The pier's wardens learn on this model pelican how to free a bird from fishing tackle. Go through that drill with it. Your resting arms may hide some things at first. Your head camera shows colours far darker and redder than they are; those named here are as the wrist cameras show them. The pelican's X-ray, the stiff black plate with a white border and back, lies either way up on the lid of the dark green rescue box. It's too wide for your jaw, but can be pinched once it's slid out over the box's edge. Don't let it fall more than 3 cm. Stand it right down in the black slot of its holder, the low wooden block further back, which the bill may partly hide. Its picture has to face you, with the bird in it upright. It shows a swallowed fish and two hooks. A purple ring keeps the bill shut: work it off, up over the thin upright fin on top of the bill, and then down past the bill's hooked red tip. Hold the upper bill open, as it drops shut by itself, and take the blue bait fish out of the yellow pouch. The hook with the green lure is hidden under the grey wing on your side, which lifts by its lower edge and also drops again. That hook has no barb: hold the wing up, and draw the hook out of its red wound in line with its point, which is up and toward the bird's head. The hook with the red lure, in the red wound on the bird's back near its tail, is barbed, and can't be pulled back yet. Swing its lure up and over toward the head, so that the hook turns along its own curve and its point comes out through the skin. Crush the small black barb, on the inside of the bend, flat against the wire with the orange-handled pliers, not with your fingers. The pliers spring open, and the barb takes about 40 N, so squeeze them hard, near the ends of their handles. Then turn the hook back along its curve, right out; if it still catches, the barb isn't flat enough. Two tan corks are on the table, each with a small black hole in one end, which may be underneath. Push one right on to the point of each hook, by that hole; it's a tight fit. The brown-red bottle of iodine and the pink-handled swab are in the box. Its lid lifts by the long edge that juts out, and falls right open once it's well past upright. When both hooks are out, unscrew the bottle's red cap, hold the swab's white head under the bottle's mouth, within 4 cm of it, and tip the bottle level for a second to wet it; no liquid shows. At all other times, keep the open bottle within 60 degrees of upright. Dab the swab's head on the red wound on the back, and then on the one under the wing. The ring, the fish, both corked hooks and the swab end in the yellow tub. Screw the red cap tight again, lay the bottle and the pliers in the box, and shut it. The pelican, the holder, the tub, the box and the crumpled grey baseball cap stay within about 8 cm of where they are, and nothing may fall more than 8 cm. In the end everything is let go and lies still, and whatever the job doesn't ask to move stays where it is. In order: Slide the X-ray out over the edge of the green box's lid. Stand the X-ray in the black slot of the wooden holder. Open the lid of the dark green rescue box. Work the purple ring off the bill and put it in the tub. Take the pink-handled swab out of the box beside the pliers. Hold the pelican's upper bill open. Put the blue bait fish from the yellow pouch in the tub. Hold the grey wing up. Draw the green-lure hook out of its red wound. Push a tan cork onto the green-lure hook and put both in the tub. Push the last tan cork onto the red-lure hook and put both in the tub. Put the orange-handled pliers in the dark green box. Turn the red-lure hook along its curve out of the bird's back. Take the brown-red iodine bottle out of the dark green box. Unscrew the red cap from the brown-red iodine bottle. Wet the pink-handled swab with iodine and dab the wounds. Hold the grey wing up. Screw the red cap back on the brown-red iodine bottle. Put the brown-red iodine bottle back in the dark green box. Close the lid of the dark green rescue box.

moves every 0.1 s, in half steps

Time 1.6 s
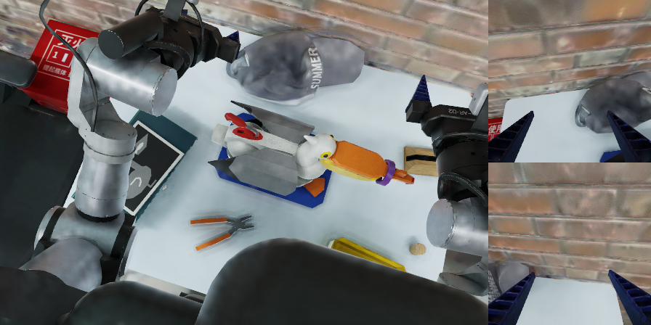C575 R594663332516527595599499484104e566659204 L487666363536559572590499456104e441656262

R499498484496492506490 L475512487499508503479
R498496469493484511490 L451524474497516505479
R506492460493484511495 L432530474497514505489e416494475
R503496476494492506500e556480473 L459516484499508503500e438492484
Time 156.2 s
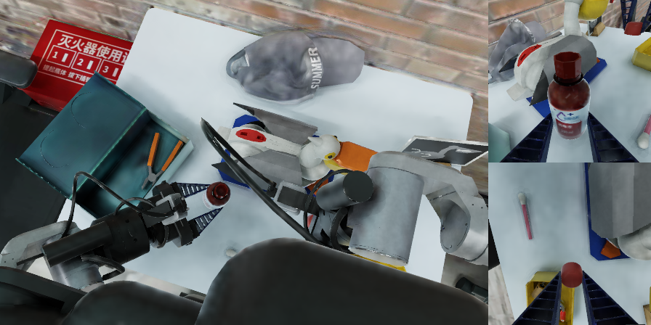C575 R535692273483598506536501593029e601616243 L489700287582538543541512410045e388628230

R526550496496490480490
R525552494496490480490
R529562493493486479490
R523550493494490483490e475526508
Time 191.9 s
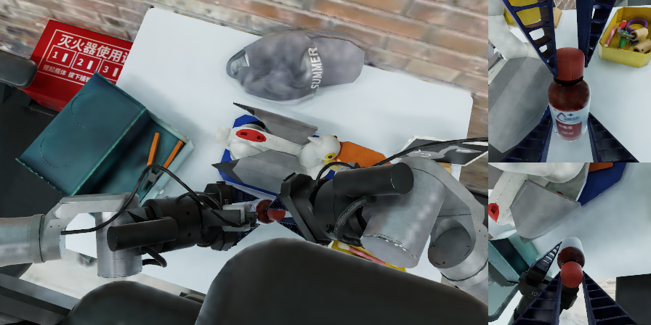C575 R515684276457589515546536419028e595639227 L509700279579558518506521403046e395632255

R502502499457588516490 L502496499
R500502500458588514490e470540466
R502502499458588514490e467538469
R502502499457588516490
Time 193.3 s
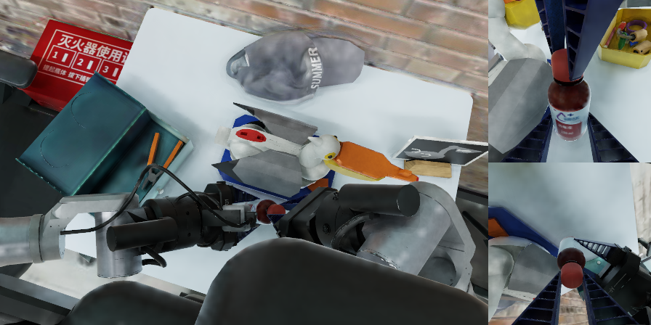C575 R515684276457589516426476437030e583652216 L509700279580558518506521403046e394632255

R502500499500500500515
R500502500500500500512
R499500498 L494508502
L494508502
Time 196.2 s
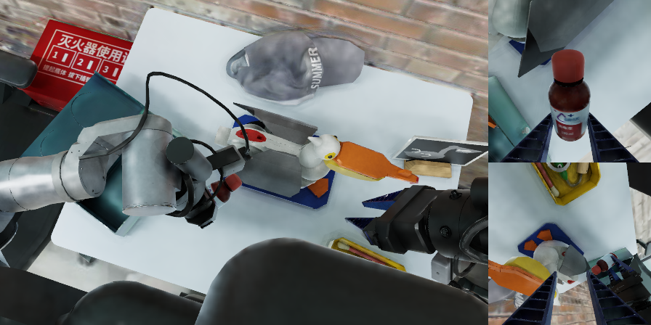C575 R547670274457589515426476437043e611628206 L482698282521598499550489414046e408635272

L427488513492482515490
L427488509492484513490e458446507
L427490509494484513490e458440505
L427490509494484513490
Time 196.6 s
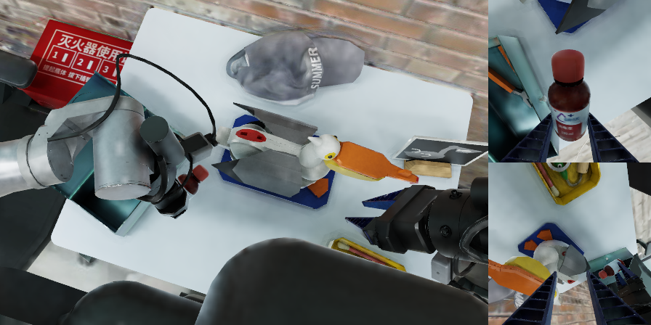C575 R547669274457589516426476437043e611628206 L465695284510599495563490423046e399624272

L457494504496490508490
L458494505498490507490
L437492502495488512490
L425492503496484514490e468444492
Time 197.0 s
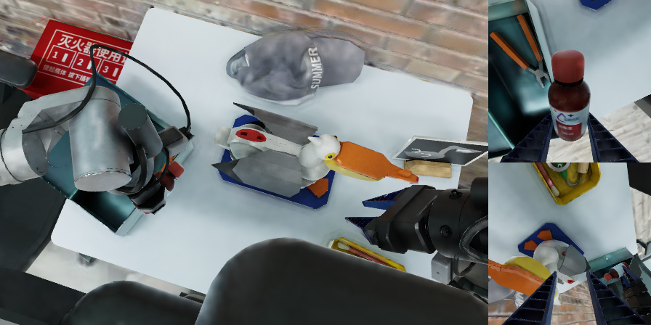C575 R547669274457589516426476437043e611628206 L454693285504600493569492429046e394618270

L425494503496484514490e470442491
L425496501494484515490
L427496501494484513490
L433500501495486512490
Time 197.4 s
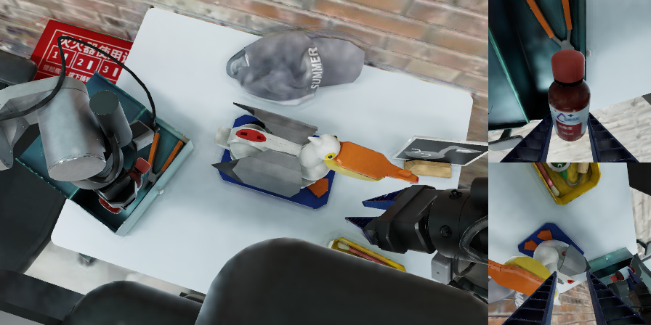C575 R547669274457589516426476437043e611628206 L440693285495599489577497437046e389608268

L439506499497488511490
L458528499498490507490
L472546499497494505490
L486562496
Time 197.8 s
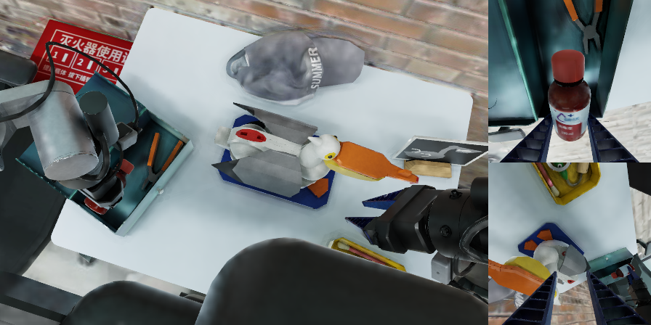C575 R547669274457589516426476437043e611628206 L432699285491599488581500441046e388608266

L492570496
L496572495
L496554495
L495536497
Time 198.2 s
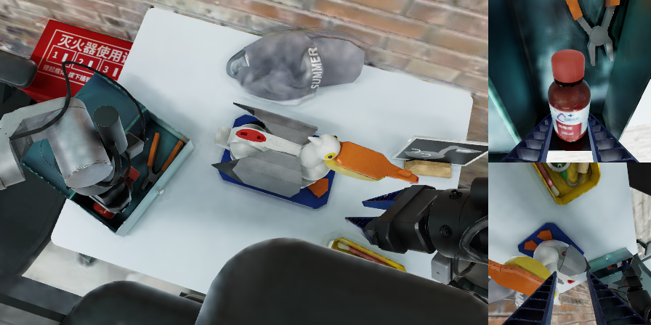C575 R547669274457589516426476437043e611628206 L432712285491599487581500441046e390617264

L496516499501500502514
L497504499500500500512
L497500499498500501509
L496502499
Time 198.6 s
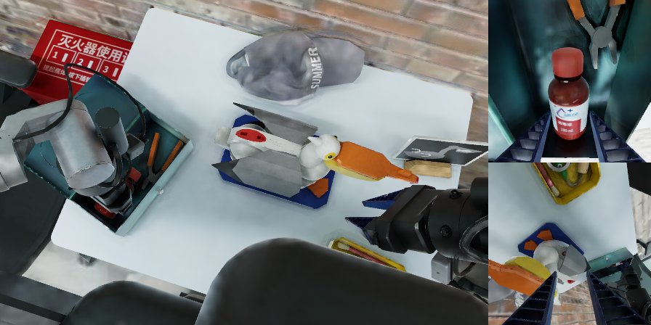C575 R547669274457589516426476437043e611628206 L432713285491599488581500441056e390617264

hold
L497500497
L497500497
L497500497
L497470499502500499500
L499440498
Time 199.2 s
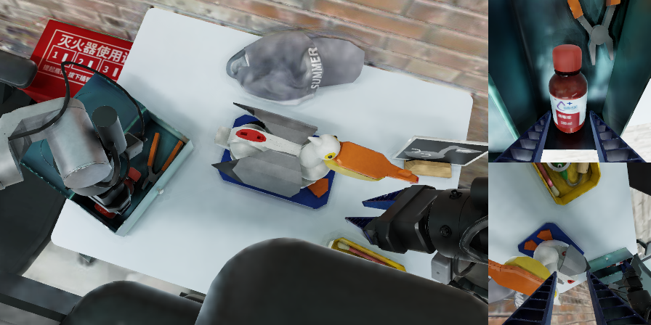C575 R547669274457589516426476437043e611628206 L432709285492599488581500442056e389614264

L501434502503500497500
L509450503515500487500
L518462505525500479500e466430461
L520474498524500477500e471430457
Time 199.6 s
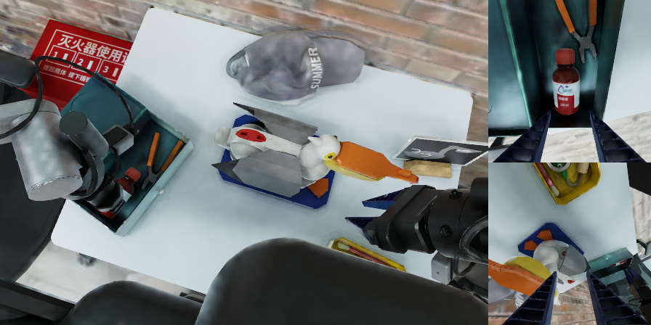C575 R547669274457589516426476437043e611628206 L435699286503600501581498442056e384601260

L521484499524498477500
L518490498524500477500
L518492496526500477500
L517496494524498477500
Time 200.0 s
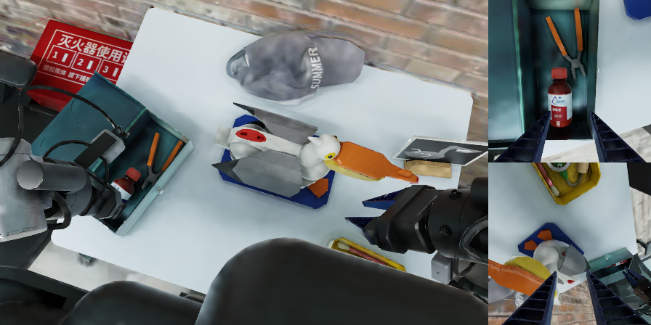C575 R547669274457589516426476437043e611628206 L440696288521596521581495442056e380589251

L518498492522500478500
L516496497524498477500
L514496498524496475500
L508498498522496476500
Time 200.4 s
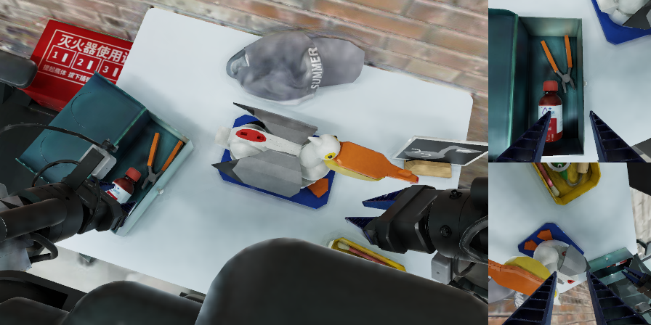C575 R547669274457589516426476437043e611628206 L444695288537585538580491441056e378592233

L502500499522494478500
L497500499515494487500
L494504496508496491500
L496500499508498491500
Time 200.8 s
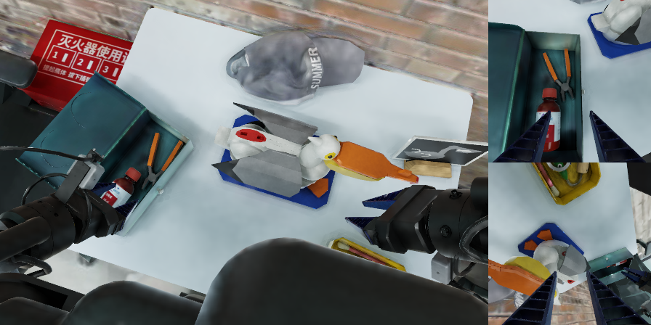C575 R547669274457589516426476437043e611628206 L445694288545575548581489442056e379595221

L492502496508498491500
L491500497511496488500
L484502495512494486500
L457502491510490480500
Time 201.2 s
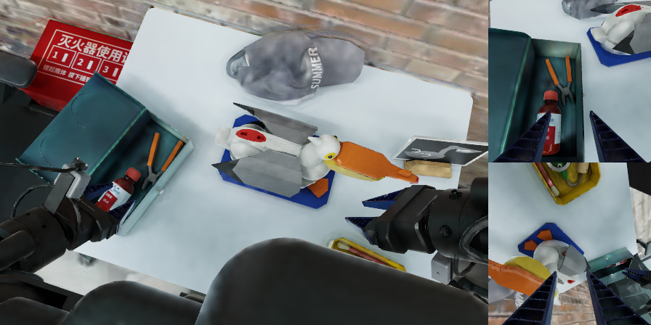C575 R547669274457589516426476437043e611628206 L444694288550567555581486443056e381596215

L433500488507486477500
L442506490502488487500
L444504491501490489500
L436498491501488483500
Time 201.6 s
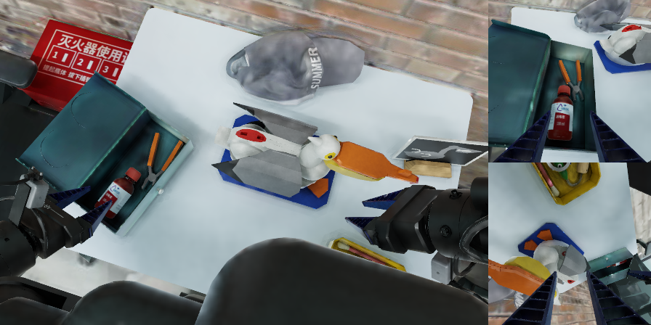C575 R547669274457589516426476437043e611628206 L433692287555556562583477448056e381594212

L424504487499486484500
L425504489501486483505
L424504491501486483505
L425504495501488483500
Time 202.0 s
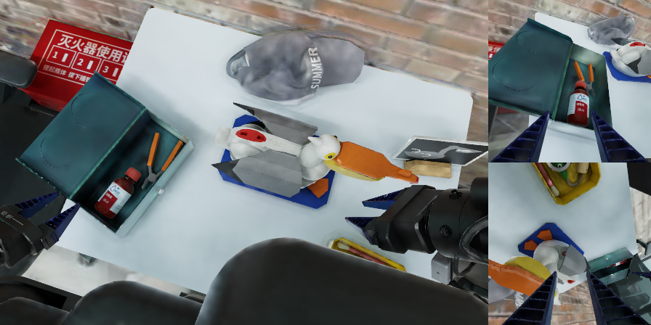C575 R547669274457589516426476437043e611628206 L417692285556547569583464458060e381595214

L428510505501488483500
L428516513501488485500
L435516515499490485500
L458512507499494492500
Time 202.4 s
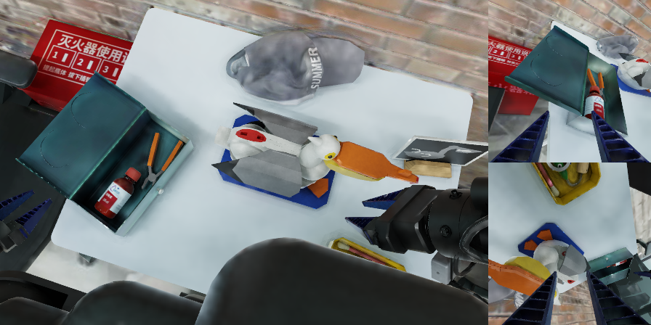C575 R547669274457589516426476437043e611628206 L404694287555540573581454464060e381603218

L470514510501496496500
L470514512499496492500
L471512514500496494500
L477512512501496496500
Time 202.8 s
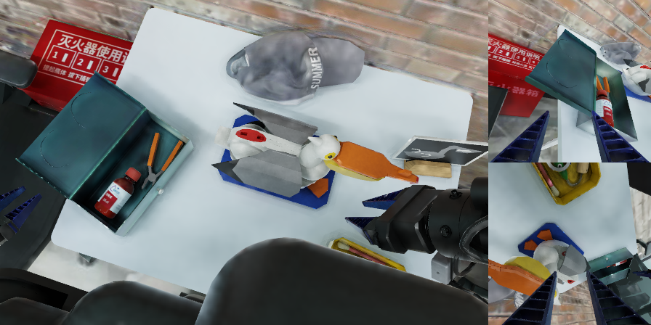C575 R547669274457589516426476437043e611628206 L398696290555537575580450466060e381609220

L482510508
L485508507501498497500
L487506504501498496500
L489508504
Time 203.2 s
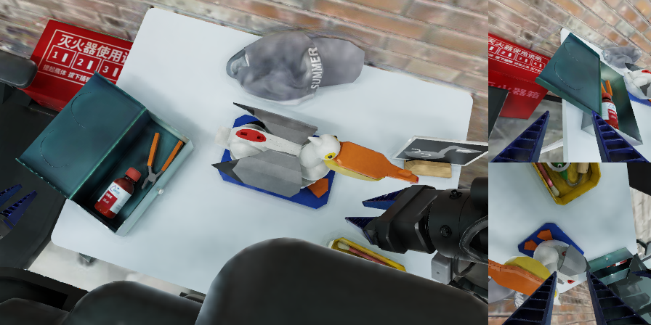C575 R547669274457589516426476437043e611628206 L395697292555535576579448467060e382613222

L487508506499500498500
L489506506499498496500
L492504502
hold
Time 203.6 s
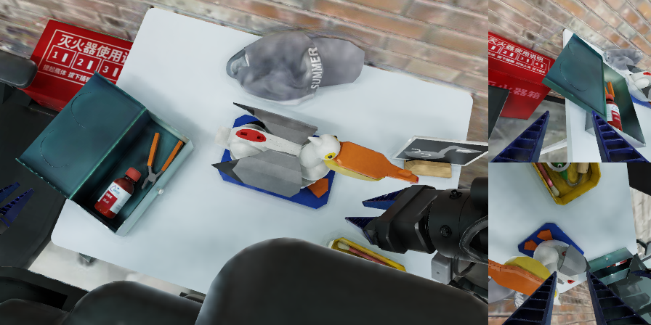C575 R547669274457589516426476437043e611628206 L394698293555534576578446468060e383616223

hold
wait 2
L512502517
L522502535500502500500
L528498546502504499500
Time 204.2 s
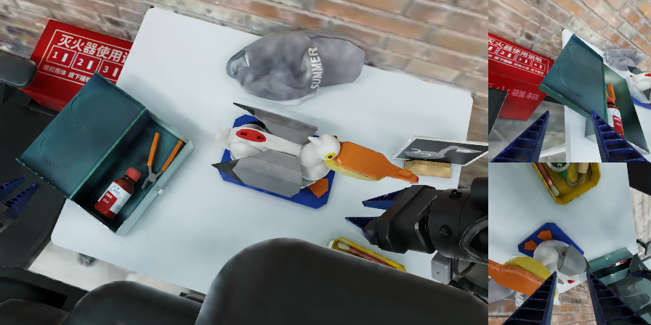C575 R547669274457589516426476437043e611628206 L396699297555534576578446467060e383615225

L528500546
L513484527505506509480
L500466513511508515480
L506444498517510520482
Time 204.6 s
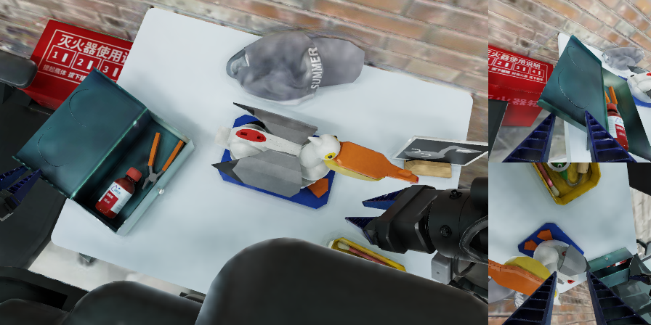C575 R547669274457589516426476437043e611628206 L399694301556534575580455461040e381611225

L519432487518512524491
L536430476519514527490
L548434467522514529493
L555448461520512523493
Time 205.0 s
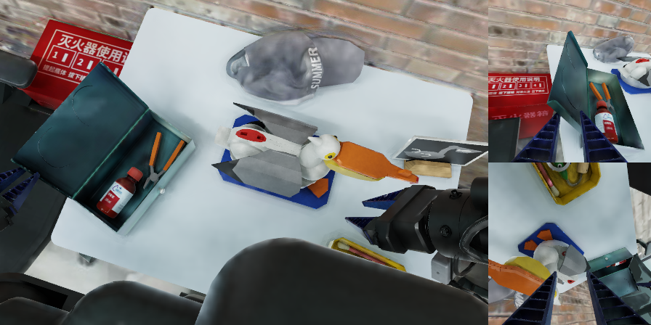C575 R547669274457589516426476437043e611628206 L405683297556535575583477449029e380597219

L555462461517510520500
L544476469512508517500
L543486469515510520500e521492447
L548494466521512527500e526504439
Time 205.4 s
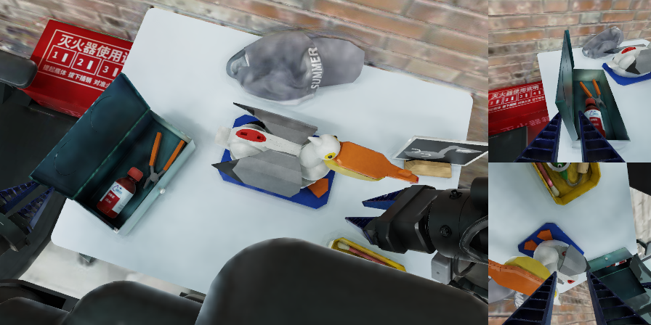C575 R547669274457589516426476437043e611628206 L416677288557534575580500440025e384592207

L551508464521510525500
L553520464518510522500
L544520469512508517500
L539530472512508517506
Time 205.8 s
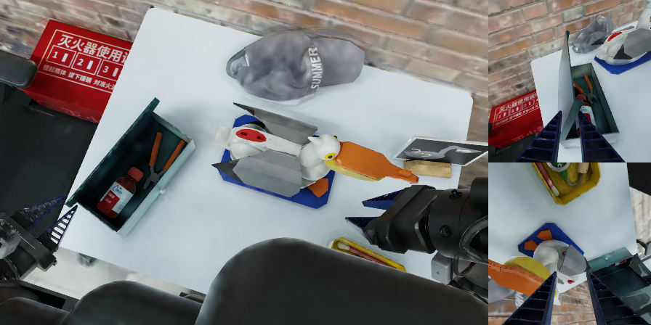C575 R547669274457589516426476437043e611628206 L425680282556534575575518436025e388596198

L541544470516510522506
L531536477512506517500
L522540484511506515506
L520552485515510520506
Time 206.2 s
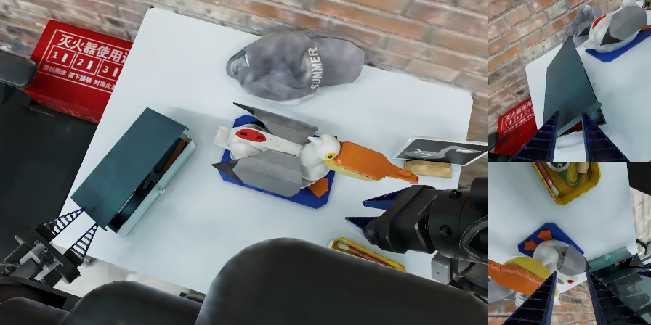C575 R547669274457589516426476437043e611628206 L432690276556535575565537434034e394605192

L515552489514508518508
L509546495513506515505
L497524490507504508500
L489506485
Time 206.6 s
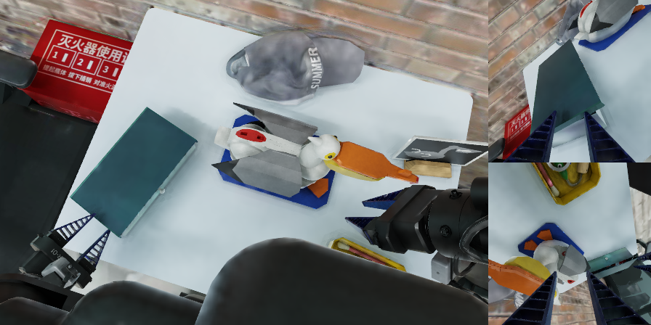C575 R547669274457589516426476437043e611628206 L434698275556534575559547435040e397613191

L483500480
L481502481
L469480464
L457456445
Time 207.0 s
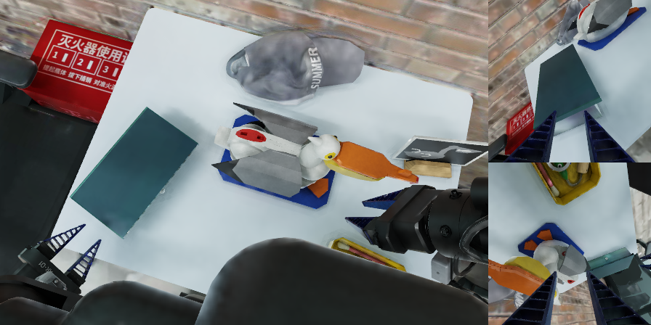C575 R547669274457589516426476437043e611628206 L429694268557534575559547434040e397609189

L469472462
L489494491
L497498503
L497498503
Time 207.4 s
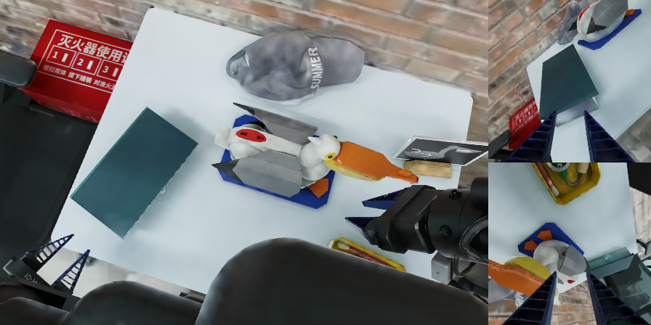C575 R547669274457589516426476437043e611628206 L426692265556534575559547434040e397605188

hold
hold
hold
hold
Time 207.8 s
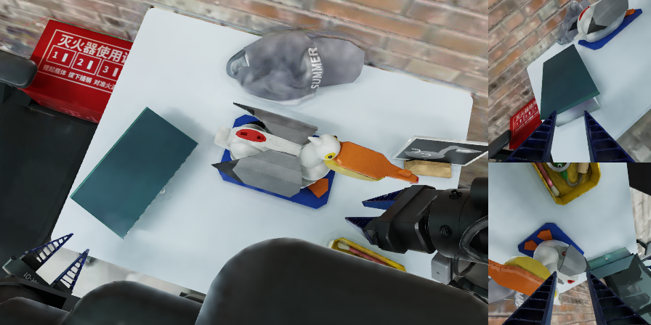C575 R547669274457589516426476437043e611628206 L426692265556534575559547434040e397605188

hold
hold
hold
hold
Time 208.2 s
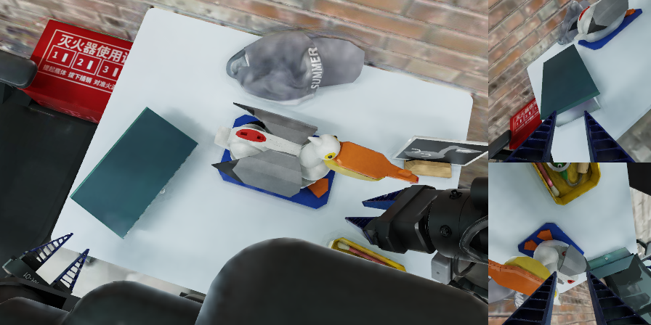C575 R547669274457589516426476437043e611628206 L426692265556534575559547434040e397605188

hold
hold
hold
hold
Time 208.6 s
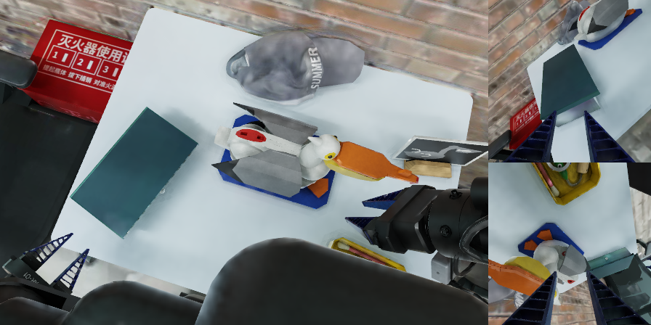C575 R547669274457589516426476437043e611628206 L426692265556534575559547434040e397605188

done
